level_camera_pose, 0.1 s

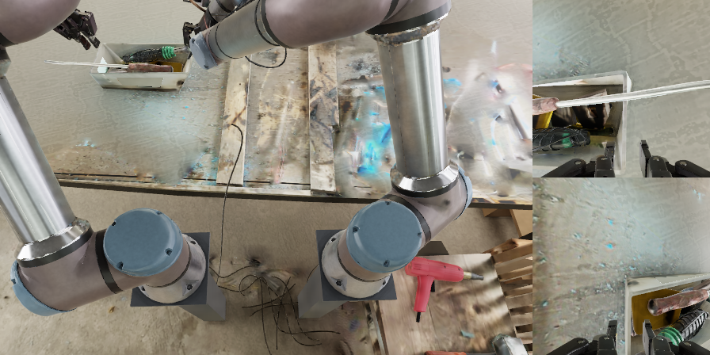R -191 737 764, -53 85 4, -85 -53 8, 28. L -504 741 815, 28 96 -3, -96 28 8, 28. Camera 840, 1 89 45, 100 -2 0
R452684441447585504415447508028 L374685454528596497404528508028

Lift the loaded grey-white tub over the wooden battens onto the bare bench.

R459673440447585504415447507028 L371672454527596497404527508028
